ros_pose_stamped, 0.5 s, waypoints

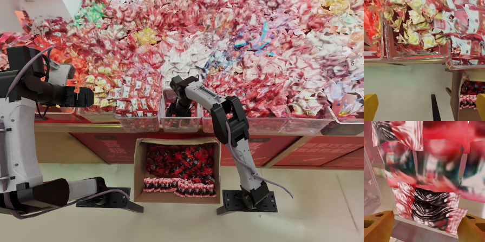R 346 16 42, -22 33 -92, -11 -94 -32, 57. L 276 343 328, 51 2 -86, -1 -100 -2, 94. Camera -92 -38 835, 49 2 -87, 2 -100 -1
right_pose: {position: {x: 0.3458, y: 0.0158, z: 0.0416}, orientation: {x: -0.978, y: 0.034, z: 0.119, w: 0.167}}
right_gripper: {position: 0.0567}
left_pose: {position: {x: 0.2755, y: 0.3434, z: 0.3279}, orientation: {x: -0.965, y: 0.006, z: -0.262, w: 0.009}}
left_gripper: {position: 0.0940}

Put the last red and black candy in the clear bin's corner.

right_pose: {position: {x: 0.3692, y: 0.0065, z: 0.1381}, orientation: {x: -0.985, y: 0.010, z: 0.019, w: 0.174}}
right_gripper: {position: 0.0560}
left_pose: {position: {x: 0.2755, y: 0.3433, z: 0.3281}, orientation: {x: -0.965, y: 0.006, z: -0.263, w: 0.009}}
